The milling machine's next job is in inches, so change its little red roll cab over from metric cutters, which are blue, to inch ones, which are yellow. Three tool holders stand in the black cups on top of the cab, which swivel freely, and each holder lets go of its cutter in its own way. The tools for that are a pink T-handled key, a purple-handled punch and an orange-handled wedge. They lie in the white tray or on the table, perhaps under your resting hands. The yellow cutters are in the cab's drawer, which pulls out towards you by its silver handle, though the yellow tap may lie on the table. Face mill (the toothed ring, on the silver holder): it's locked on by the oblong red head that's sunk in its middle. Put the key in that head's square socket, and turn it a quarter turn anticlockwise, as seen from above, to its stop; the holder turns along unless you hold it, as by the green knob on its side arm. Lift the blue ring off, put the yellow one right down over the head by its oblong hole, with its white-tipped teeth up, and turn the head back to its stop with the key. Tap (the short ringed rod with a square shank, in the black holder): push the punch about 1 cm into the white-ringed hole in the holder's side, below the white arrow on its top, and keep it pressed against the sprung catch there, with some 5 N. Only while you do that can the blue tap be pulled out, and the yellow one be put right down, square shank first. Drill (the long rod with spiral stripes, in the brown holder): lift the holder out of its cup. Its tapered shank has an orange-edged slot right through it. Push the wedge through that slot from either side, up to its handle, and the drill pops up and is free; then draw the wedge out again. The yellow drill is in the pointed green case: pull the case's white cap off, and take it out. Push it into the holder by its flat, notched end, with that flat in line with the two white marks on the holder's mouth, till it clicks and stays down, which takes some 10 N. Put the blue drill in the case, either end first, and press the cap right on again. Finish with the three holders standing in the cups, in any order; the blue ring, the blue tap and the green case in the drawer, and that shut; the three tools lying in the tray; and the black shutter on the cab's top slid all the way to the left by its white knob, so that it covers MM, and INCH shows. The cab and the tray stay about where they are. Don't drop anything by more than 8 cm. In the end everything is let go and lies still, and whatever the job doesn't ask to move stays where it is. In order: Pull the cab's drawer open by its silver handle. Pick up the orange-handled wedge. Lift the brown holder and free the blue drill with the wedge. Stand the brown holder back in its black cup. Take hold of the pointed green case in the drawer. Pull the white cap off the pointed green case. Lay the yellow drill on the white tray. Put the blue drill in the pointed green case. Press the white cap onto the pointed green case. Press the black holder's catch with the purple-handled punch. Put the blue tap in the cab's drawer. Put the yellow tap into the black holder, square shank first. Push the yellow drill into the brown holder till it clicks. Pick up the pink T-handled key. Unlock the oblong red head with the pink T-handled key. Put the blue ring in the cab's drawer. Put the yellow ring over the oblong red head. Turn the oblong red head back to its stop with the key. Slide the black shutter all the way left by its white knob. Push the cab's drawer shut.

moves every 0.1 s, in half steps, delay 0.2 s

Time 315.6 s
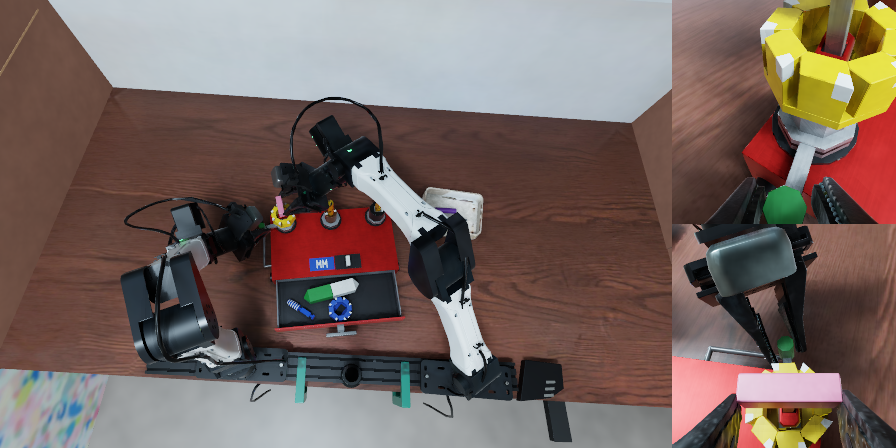C568 R475698343422560482478502598045 L461720338569550552561498421020

R511486483500536498490 L505484492508496501500
R507484484498542496490 L505486492506496502500
R505484488496546496490 L511488487
R503484490494548496490 L513488485
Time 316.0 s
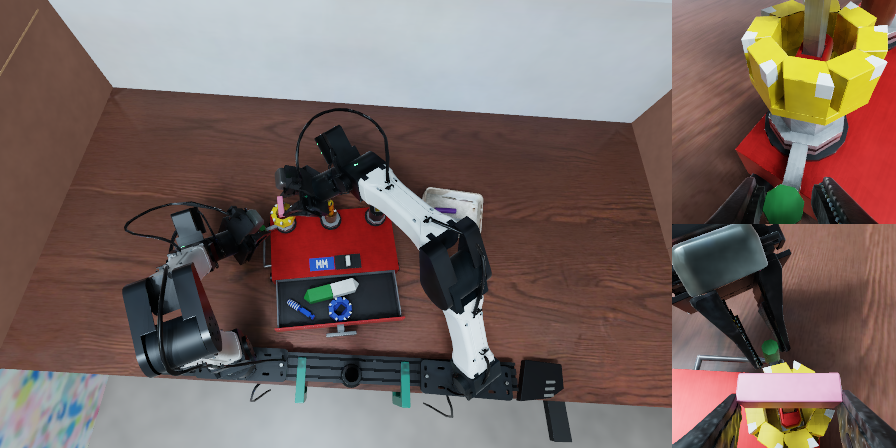C568 R475698343419558494492498600045 L461719337567550555563500423020

R503484490494550498490 L517488487504498500500
R503484492494550498490 L519488487
R501482492494550498490 L521490485
R501482492494550500490 L523488484504500496500
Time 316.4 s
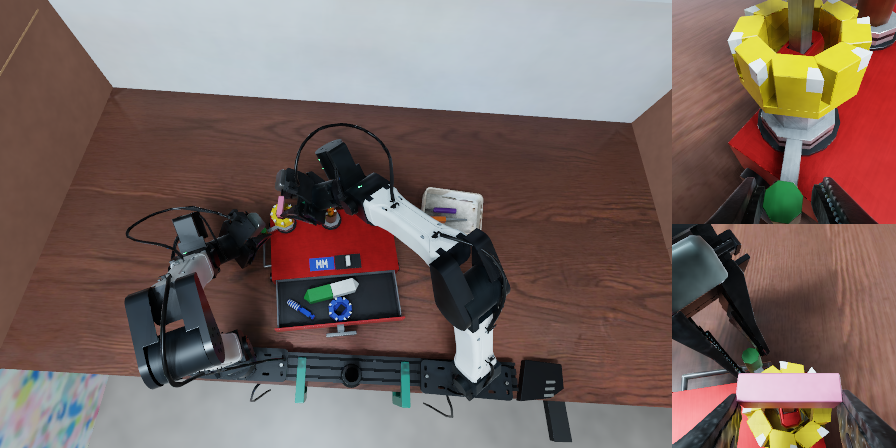C568 R475698342420559512514499599045 L462719335564551557566501425020

R501482492496550502490 L525488486504500496500
R501488492496550502490 L527488486504502494500
R499492492496550502490 L527488486504502494500
R500498494496548502490 L529492484502502494500
